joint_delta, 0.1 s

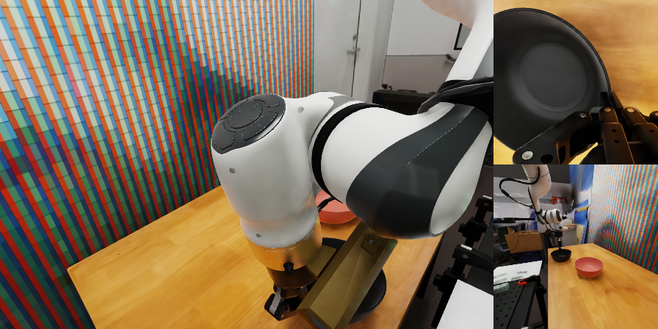R joints 30 39 27 -106 -33 123 74, 351 451 60, 1 -27 -96, -6 96 -27, 5. Camera 177 685 454, 71 -55 -44, -64 -76 -8

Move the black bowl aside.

R494487505491504512495495
